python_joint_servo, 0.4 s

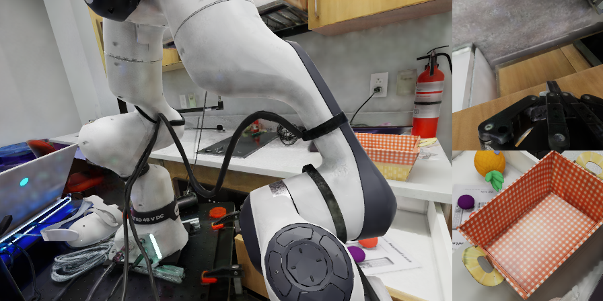R joints -41 25 0 -135 46 142 -125, 375 -235 76, 18 42 -89, -69 70 19, 0. Camera 275 -532 527, -10 95 -28, 99 7 -12
arm.servo_j([-0.715, 0.437, -0.002, -2.357, 0.801, 2.486, -2.186])
arm.gripper.move(0.000)

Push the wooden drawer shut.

arm.servo_j([-0.722, 0.440, 0.009, -2.355, 0.855, 2.494, -2.244])
